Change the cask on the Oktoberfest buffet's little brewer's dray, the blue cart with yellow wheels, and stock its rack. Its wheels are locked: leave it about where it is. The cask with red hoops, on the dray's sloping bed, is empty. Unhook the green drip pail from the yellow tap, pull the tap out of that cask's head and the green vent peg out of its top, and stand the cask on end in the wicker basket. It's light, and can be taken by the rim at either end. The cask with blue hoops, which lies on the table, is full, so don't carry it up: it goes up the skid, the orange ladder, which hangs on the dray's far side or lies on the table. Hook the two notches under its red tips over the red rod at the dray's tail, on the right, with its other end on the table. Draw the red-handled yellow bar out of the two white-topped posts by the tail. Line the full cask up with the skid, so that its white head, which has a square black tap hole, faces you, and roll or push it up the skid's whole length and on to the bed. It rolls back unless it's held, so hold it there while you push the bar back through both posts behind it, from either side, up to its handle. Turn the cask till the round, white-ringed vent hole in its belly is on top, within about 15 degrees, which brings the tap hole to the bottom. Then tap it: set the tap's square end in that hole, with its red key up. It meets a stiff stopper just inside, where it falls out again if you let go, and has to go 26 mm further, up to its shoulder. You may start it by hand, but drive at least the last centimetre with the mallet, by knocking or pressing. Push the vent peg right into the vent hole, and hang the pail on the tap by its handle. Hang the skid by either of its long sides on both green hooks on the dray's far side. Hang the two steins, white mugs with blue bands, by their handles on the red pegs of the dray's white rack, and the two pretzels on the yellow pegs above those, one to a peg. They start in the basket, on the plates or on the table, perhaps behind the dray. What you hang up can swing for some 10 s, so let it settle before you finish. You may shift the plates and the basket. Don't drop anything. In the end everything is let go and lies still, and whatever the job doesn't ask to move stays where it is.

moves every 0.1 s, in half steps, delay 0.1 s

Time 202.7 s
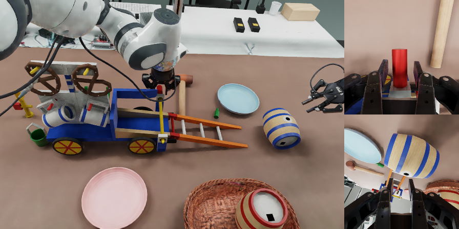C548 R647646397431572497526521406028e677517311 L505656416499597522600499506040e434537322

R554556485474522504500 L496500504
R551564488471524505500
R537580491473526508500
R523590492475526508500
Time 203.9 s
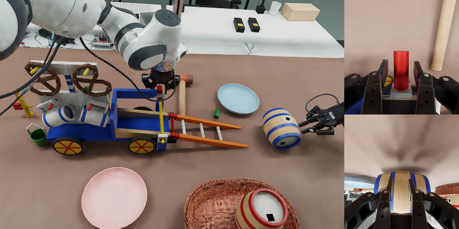C548 R652674394426567496507502400028e673528337 L505656416498597524600500507040e434538322

R494526495
R494522495
R495520493
R497520494
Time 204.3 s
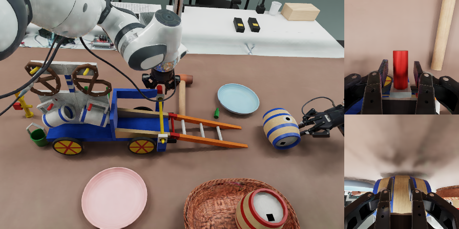C548 R651678394425566496507502400028e672531340 L505656416498597524600500507040e434538322

R497520492
R499520494498506498500
R501514494498506498500
R505510494498504496500
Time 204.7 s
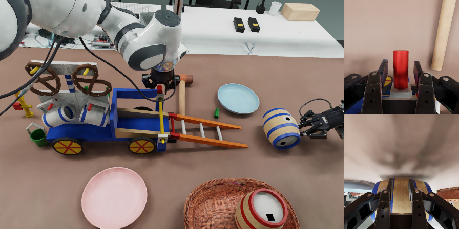C548 R650680394425566496507502400028e672532342 L505656416498597524600500507040e434538322

R507506495
R507504495
R507504493
R507504491
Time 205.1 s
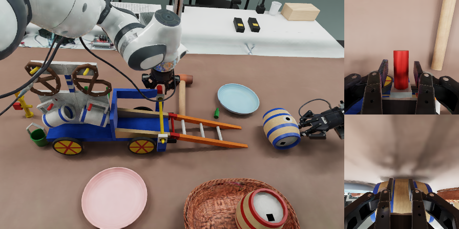C548 R650680394425566496507502400028e672532342 L505656416498597524600500507040e434538322

R505502490
R501500490
R499498490
R499498492
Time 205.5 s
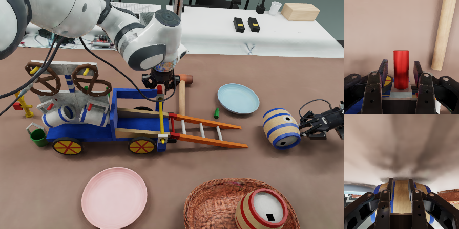C548 R651681394426567497507502400028e672532342 L505656416498597524600500507040e434538322

R499498492
R499498492498504500540 L500500500500500500460
R499498492498504500540 L500500500500500500460
R499496492498504500540 L500500500500500500461
R499496492498502500532 L500500500500500500477
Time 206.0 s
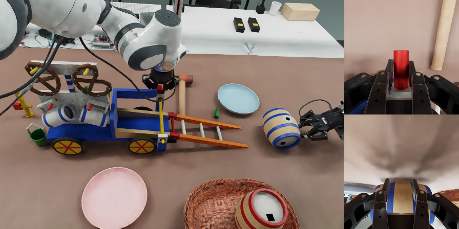C548 R651681394426567497506502400061e672532342 L505656416498597524600500507022e434538322

R499496492498502500520 L500500500500500500478
R499496492498502500507 L500500500500500500478
R499496492
R499496492
